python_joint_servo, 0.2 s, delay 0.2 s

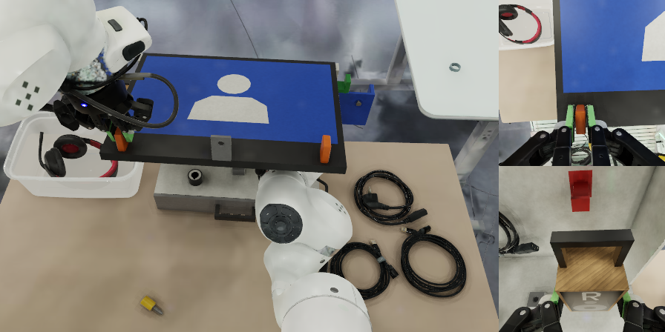R joints -79 -38 100 -126 -11 183 57, 656 -111 197, 86 -4 -51, -5 -100 0, 57. L joints -27 -8 -4 -83 5 86 -25, 468 162 463, 21 -1 -98, -4 -100 0, 13. Camera 24 -54 1009, 58 2 -82, 3 -100 0
right.servo_j([-1.381, -0.662, 1.746, -2.198, -0.194, 3.200, 1.002])
right.gripper.move(0.057)
left.servo_j([-0.463, -0.138, -0.070, -1.450, 0.095, 1.502, -0.435])
left.gripper.move(0.013)

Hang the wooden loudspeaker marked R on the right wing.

right.servo_j([-1.156, -0.644, 1.552, -2.377, -0.184, 3.244, 0.981])
right.gripper.move(0.017)
left.gripper.move(0.000)
